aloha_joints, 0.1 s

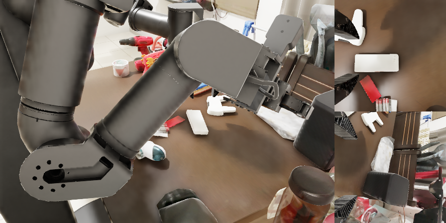R joints 22 -12 -30 -153 1 72 45, 374 -329 273, 78 23 -58, 26 -96 -3, 105. L joints -51 16 -78 -92 -41 48 -89, 413 -1 114, 1 0 -100, -92 40 -1, 72. Camera -109 -639 598, 41 71 -56, 86 -50 -1
[-0.895, 0.276, -1.367, -1.598, -0.723, 0.844, -1.547, 0.68, 0.384, -0.203, -0.520, -2.671, 0.012, 1.254, 0.793, 1.00]

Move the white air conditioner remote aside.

[-0.930, 0.282, -1.432, -1.649, -0.676, 0.920, -1.531, 0.69, 0.384, -0.203, -0.520, -2.671, 0.012, 1.254, 0.793, 1.00]
